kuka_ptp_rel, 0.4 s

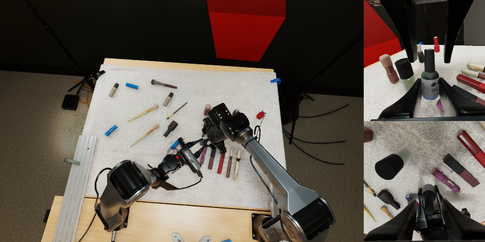R joints 34 97 -78 67 -12 77, 300 -46 114, -1 25 -97, -85 -51 -13, 35. L joints -46 116 -24 -81 2 -3, 297 -31 67, 66 -75 -9, -75 -64 -15, 23. Camera 80 47 904, 35 2 -94, 8 -100 1

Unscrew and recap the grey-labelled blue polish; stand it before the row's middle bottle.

R: PTP_REL {A1 -0.05, A2 0.03, A3 0.14, A4 -0.20, A5 -0.12, A6 0.23}
R: GRIP(0.0)
L: PTP_REL {A1 0.01, A2 0.00, A3 0.00, A4 0.03, A5 -0.05, A6 -0.01}
L: GRIP(0.0)
